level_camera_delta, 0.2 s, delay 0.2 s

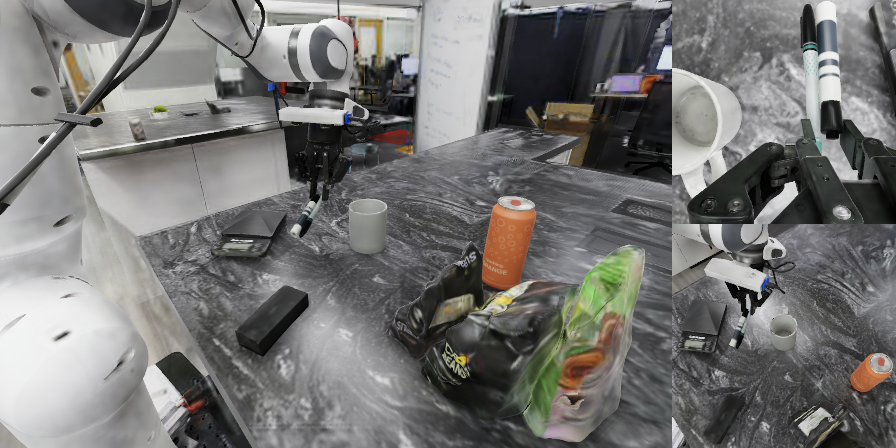R -49 279 701, -14 95 -27, -92 -3 39, 26. Camera 385, -2 45 89, 100 4 0

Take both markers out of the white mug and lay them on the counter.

R495545510475496507474
